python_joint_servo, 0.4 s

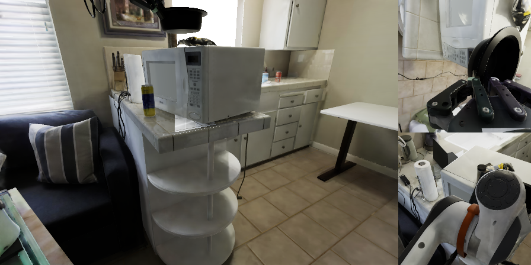R joints -11 -27 2 -120 -1 132 90, 549 -88 405, 63 -11 -77, 76 -12 64, 14. Camera 59 -628 271, 73 58 -36, 62 -78 -1
arm.servo_j([-0.190, -0.478, 0.033, -2.095, -0.018, 2.299, 1.573])
arm.gripper.move(0.014)

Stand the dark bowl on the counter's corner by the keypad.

arm.servo_j([-0.180, -0.753, 0.028, -2.343, 0.001, 2.280, 1.568])
arm.gripper.move(0.000)
